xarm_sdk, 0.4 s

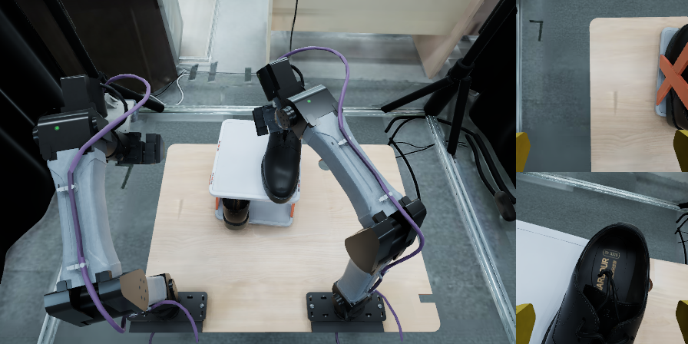R 392 -65 309, 64 -3 -77, 16 -97 16, 92. L 281 278 321, 48 0 -88, 0 -100 1, 93. Camera -110 5 892, 51 -1 -86, 0 -100 1
right.set_servo_cartesian([392.3, -65.0, 309.0, 167.9, -38.3, 16.7])
right.set_gripper_position(843)
left.set_servo_cartesian([281.3, 277.8, 320.9, 179.5, -28.5, 0.5])
left.set_gripper_position(850)

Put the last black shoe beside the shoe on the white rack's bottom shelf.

right.set_servo_cartesian([422.2, -75.1, 293.4, 180.2, -34.7, -1.4])
right.set_gripper_position(847)
left.set_servo_cartesian([281.3, 277.7, 321.1, 179.5, -28.5, 0.4])
